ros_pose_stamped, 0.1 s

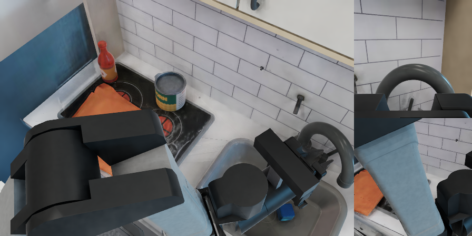R 473 -317 129, 92 -38 12, -38 -92 0, 19. Camera 113 -278 638, 46 33 -82, 58 -81 0
pose: {position: {x: 0.4728, y: -0.3171, z: 0.1287}, orientation: {x: 0.652, y: -0.129, z: 0.733, w: 0.145}}
gripper: {position: 0.0190}

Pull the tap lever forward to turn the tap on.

pose: {position: {x: 0.4738, y: -0.3155, z: 0.1278}, orientation: {x: 0.653, y: -0.128, z: 0.733, w: 0.142}}
gripper: {position: 0.0185}
